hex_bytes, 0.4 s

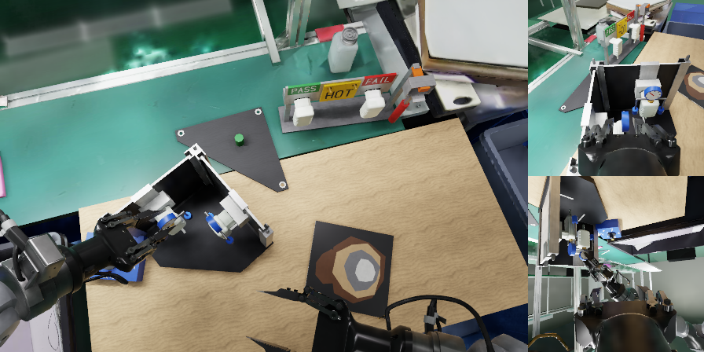R -8 500 -49, -94 26 22, -23 0 -97, 59. L -179 605 100, 53 69 49, 66 3 -76, 33. Camera 768, 0 96 29, 100 0 0

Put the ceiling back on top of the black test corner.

80080080080080080051F80E80669F7FF7FB8089BA
